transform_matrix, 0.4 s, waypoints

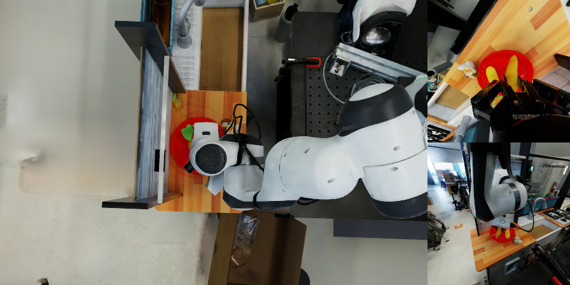R 590 151 54, 11 -10 -99, 65 76 -1, 31. Camera 547 225 1275, 1 -9 -100, -100 -7 0
matrix: -0.748 0.655 0.107 0.590 0.647 0.756 -0.101 0.151 -0.147 -0.006 -0.989 0.054; gripper: 0.031

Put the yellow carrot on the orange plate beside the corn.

matrix: -0.752 0.648 0.124 0.607 0.640 0.762 -0.103 0.149 -0.161 0.002 -0.987 0.030; gripper: 0.000
